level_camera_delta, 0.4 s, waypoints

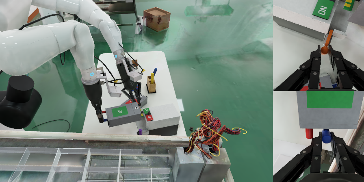R -170 698 631, 5 100 2, 26 0 -97, 16. L 1 741 775, 34 80 -49, -82 0 -57, 15. Camera 876, -1 64 77, 100 1 0

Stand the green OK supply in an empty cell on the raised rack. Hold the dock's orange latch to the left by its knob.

R498452486497487503484 L502500492500500500490
